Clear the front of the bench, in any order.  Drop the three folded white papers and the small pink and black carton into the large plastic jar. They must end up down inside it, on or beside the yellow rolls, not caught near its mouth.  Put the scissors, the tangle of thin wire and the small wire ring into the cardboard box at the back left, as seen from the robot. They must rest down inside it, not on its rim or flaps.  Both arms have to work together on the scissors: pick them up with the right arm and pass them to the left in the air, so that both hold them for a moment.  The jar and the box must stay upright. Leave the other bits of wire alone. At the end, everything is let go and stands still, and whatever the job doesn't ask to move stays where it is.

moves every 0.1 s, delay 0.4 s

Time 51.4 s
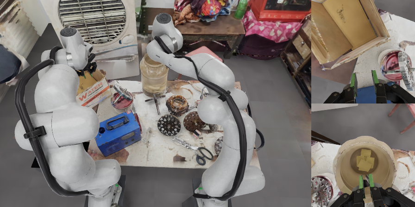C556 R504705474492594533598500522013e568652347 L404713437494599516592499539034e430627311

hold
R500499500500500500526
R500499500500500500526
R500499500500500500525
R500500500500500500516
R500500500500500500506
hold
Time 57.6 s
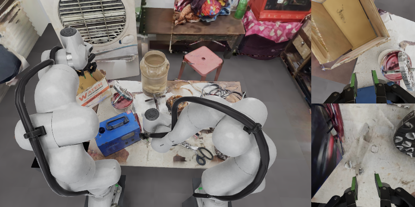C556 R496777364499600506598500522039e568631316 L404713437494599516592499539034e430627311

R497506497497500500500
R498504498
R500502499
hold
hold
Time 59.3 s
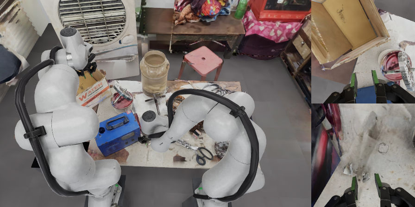C556 R495789363500600500598500522039e564638329 L404713437494599516592499539034e430627311

R499504501
R499501500
hold
hold
hold
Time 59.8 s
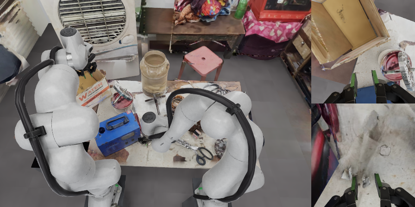C556 R495792362500600500598500522039e563640331 L404713437494599516592499539034e430627311

R500500500500500500462
R500499501500500500462
R500499501500500500466
R500500501500500500475
R500500500500500500485
R500500500500500500488
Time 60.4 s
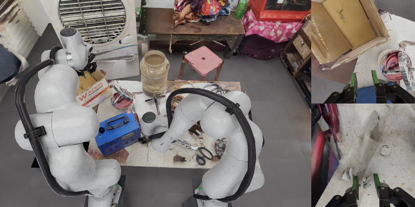C556 R495792363500600500598500522025e563640331 L404713437494599516592499539034e430627311

R500500500500500500488
R500488500500500500488
R500476500
R509456505506500500490
R516447509511500501490
R522447518516500503490
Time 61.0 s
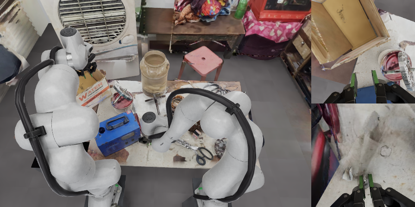C556 R494791363500600500598501522012e564637326 L404713437494599516592499539034e430627311

R520452525516500504490
R515457534508500502490
R511458537499500500490
R505458541495500500490
R505459541496500500490
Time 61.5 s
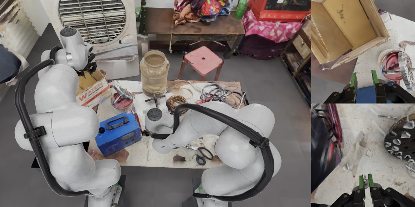C556 R501766371496598521598500522012e569628304 L404713437494599516592499539034e430627311

R505461540497499499490
R504460541497499499490
R502460543496500500490
R503461543496500499490
R503461543496500499490
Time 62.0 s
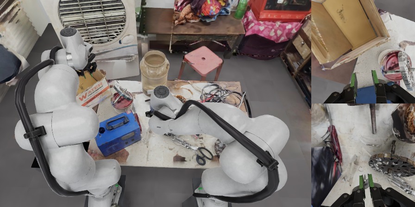C556 R505744392496598519598500522012e571627298 L404713437494599516592499539034e430627311

R503461543496500499490
R503462544496499499490
R502463546496500499490
R501472540497500499490
R501480534497500499490
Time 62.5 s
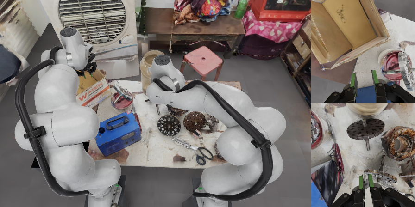C556 R507724415497599513598500521012e572629309 L404713437494599516592499539034e430627311

R499484530
R500483533
R500486535501500500490
R499489534
R498491535505500501490
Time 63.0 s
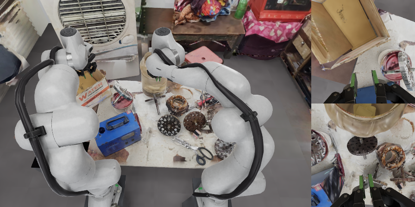C556 R507710434498600508598500522012e572636327 L404713437494599516592499539034e430627311

R498492537508500501490
R498495536510500501490
R497499534509500501490
R498501531508500502490
R498502525506500501490
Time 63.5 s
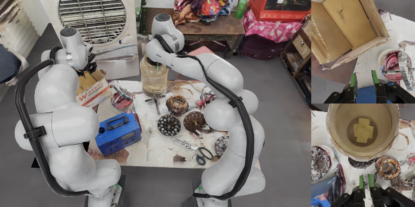C556 R507704452496599515598500521012e570644339 L404713437494599516592499539034e430627311

R498500519505500500490
R498499516504500500490
R499500511
R500501509502500501490
R498501508
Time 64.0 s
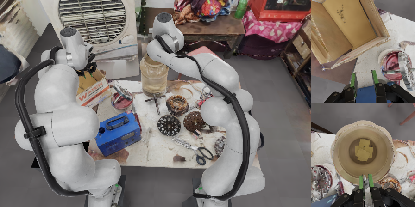C556 R505704466494596527598500522012e569648343 L404713437494599516592499539034e430627311

R499501509502500500490
R499502509502500500490
R498500509503500500490
R499501508
R499501506
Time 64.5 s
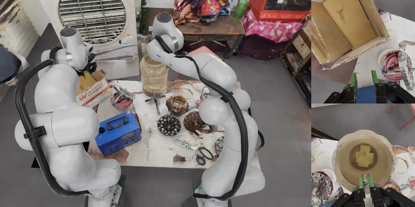C556 R505704471493595530598500521012e568650346 L404713437494599516592499539034e430627311

R499501504
hold
hold
hold
hold
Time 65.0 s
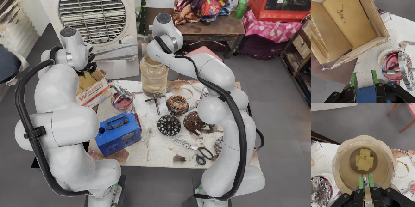C556 R504705474493594533598500521012e568651347 L404713437494599516592499539034e430627311

R500499500501500500526
R500499500501500500526
R500500500500500500526
R501500500500500500516
R500499500500500500507
hold
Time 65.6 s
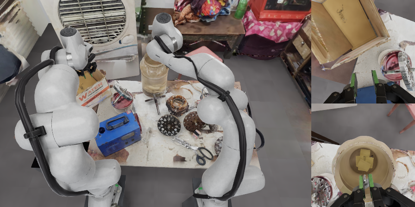C556 R504704474493594533598500522022e567652347 L404713437494599516592499539034e430627311

hold
hold
hold
hold
hold
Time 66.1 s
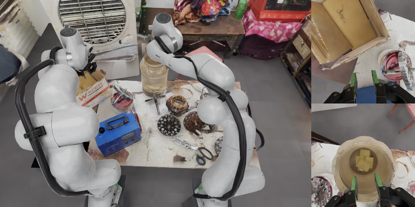C556 R504704474493594533598500521038e567652347 L404713437494599516592499539034e430627311

R499499488
R499498475
R498498464
R499501463
R498504464
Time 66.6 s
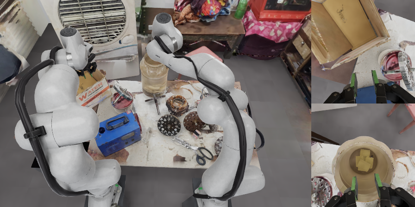C556 R504704473493594533598499522038e568649344 L404713437494599516592499539034e430627311

R498507465500498502500
R498509465501496503500
R498512466501495503500
R497515467502491504500
R495515467502486506500
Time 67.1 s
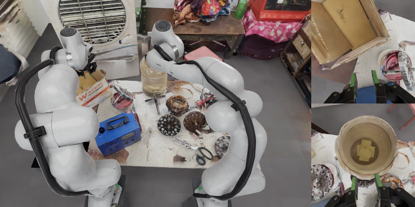C556 R503704455493594533597500523038e571638331 L404713437494599516592499539034e430627311

R498518469503485507500
R498520470502486507500
R495522471502487507500
R496522473502487507500
R496524474503487506500
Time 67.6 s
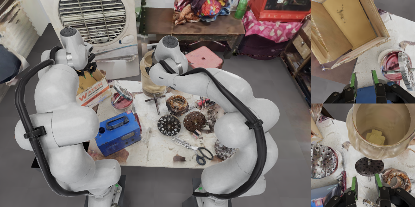C556 R502711438479592533591506541038e574630316 L404713437494599516592499539034e430627311

R496524474503487506500
R496524475502486506500
R496524476502486507500
R496524477502486507500
R496525476503487507500
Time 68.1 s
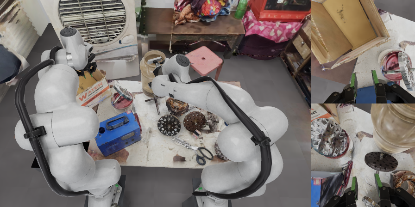C556 R500724423462588528577513563038e573628307 L404713437494599516592499539034e430627311

R496524476503487507500
R496524476503486507500
R496524476502486506500
R496525477502486506500
R495525477502489505500
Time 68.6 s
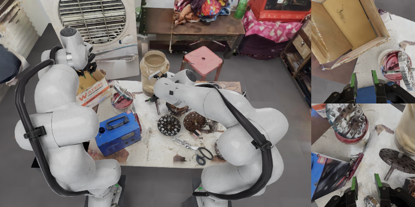C556 R498737410446582519556518581038e573627306 L404713437494599516592499539034e430627311

R496525477502491505500
R496526476502492504500
R496526477501496503500
R495526478
R495526477
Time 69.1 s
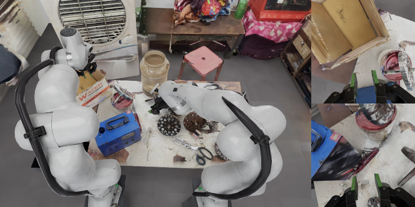C556 R496750397435576508534519592038e573628309 L404713437494599516592499539034e430627311

R495526476
R497526477
R497526477
R496525479
R496522481
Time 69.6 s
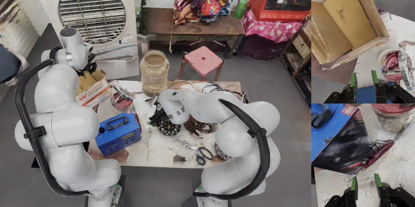C556 R494763384433574505529520593038e572630314 L404713437494599516592499539034e430627311

R497518485
R499514488
R499511491
R499507495
R499506496
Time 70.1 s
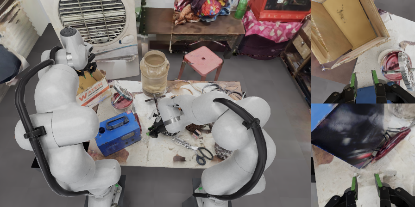C556 R493775373433574506530520593038e570632319 L404713437494599516592499539034e430627311

R499506496
R499508495
R500507496
R500506497
R500506496
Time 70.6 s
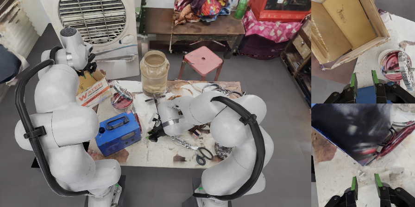C556 R492778370433574506530520593038e569634322 L404713437494599516592499539034e430627311

R500506496
R500504498
hold
hold
hold
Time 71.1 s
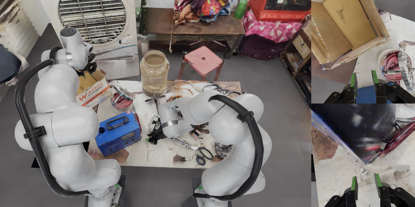C556 R492781367433574506530520593038e568635324 L404713437494599516592499539034e430627311

R495507502
R490512502
R489514502
R494508502
R496505502
R495505501
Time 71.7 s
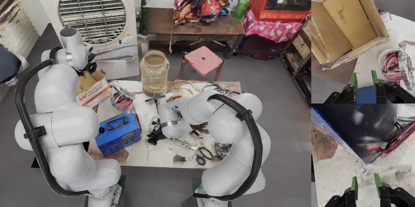C556 R490784367433574506530520593038e568636326 L404713437494599516592499539034e430627311

R495507501
R495506501
R496505501
R496505501
R497505501
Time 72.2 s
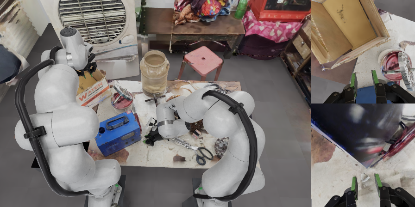C556 R487787368433574506530520593038e566640332 L404713437494599516592499539034e430627311

R498503501e494501499
Re495499497
hold
hold
hold
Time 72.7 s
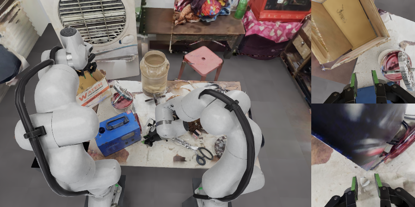C556 R485790368433574506530520593038e564642334 L404713437494599516592499539034e430627311

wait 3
R500499500500500500462
R500499500500500500462
R500499500500500500466
R500499500499500500476
R500500500499500500485
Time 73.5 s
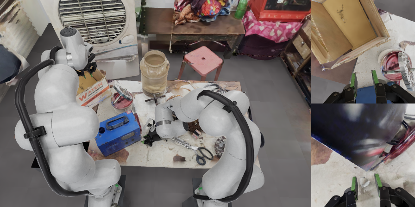C556 R485790368433574506530520593035e563641334 L404713437494599516592499539034e430627311

R500500500500500500488
R499500500500500500488
R499500500500500500488
hold
hold
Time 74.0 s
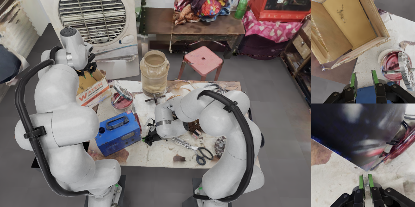C556 R485789368433574506530520593012e563641333 L404713437494599516592499539034e430627311

hold
R508491499
R516482498
R526463506500501499490
R527452513500502499490
R523449523499504498490
R518453525498505498490
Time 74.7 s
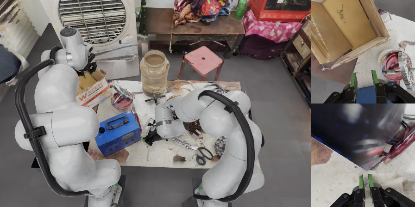C556 R488786368433574506530520593012e565638328 L404713437494599516592499539034e430627311

R514456531498507497490
R513456534498508497490
R510456536498508497490
R508458537498508497490
R508460539498508496490
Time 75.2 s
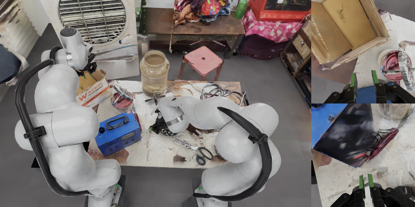C556 R498762381437577511539519590012e571628307 L404713437494599516592499539034e430627311

R507460539498508496490
R506459539498507497490
R506460540498507497490
R506461540497508496490
R504461541497509496490
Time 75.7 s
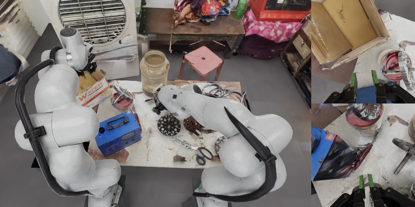C556 R502739402444581519554518582012e572626298 L404713437494599516592499539034e430627311

R504463542498509496490
R505463544498509496490
R504468544497508496490
R504471545497508496490
R502481540498508496490
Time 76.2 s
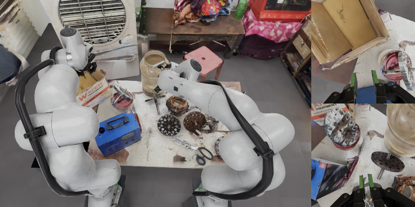C556 R504717424453584526568516572012e574627303 L404713437494599516592499539034e430627311

R502486536498508496490
R501489532498508496490
R502490534498511495490
R502493535497515493490
R500498535497516492490
